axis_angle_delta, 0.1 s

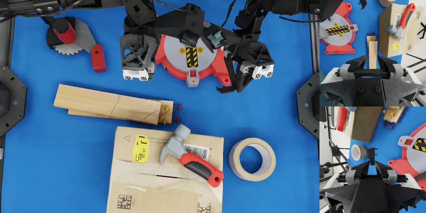R 40 -191 109, -64 3 -77, 73 34 -59, 17. L 40 32 203, -30 -15 -94, -95 13 28, 36. Camera -178 7 784, 23 0 -97, 2 -100 1

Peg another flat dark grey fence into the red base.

right position: 0.6 1.4 2.0; rotation: -0.10 0.72 -0.69 11.7; gripper: 0.0
left position: -0.7 -2.5 1.9; rotation: -0.36 -0.89 -0.28 12.0; gripper: 3.7
